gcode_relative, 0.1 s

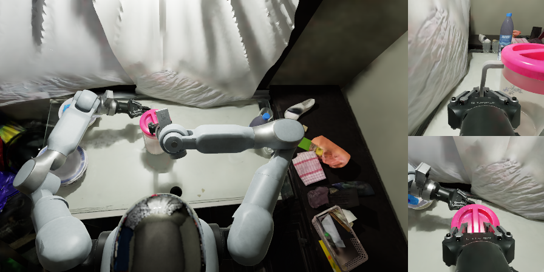R 489 26 274, 63 20 -75, 31 -95 0, 38. L 612 49 154, 15 -89 -42, -99 -16 0, 9. Camera 7 -6 1165, 41 -17 -89, -7 -99 15

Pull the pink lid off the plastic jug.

T1 G91 G1 X2.8 Y0.1 Z-6.4 A0.0 B0.0 C0.0 S36.6
T2 G91 G1 X0.0 Y0.0 Z0.0 A0.0 B0.0 C0.0 S0.0
